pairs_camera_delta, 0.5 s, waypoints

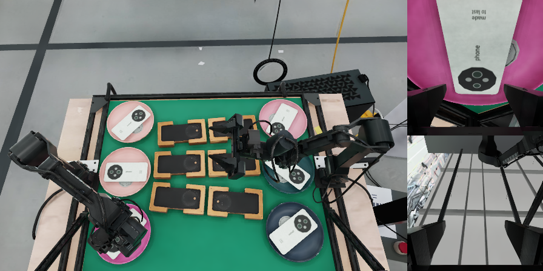R 25 19 731, -93 -17 -33, -2 91 -41, 80. L -302 349 882, -26 67 69, 77 57 -27, 80. Camera 989, -2 -42 -91

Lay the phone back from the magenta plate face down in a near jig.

R: position x=-21 y=+6 z=+13 rotation rx=-0.1 ry=-1.7 rz=-1.4 | L: position x=+0 y=+0 z=+0
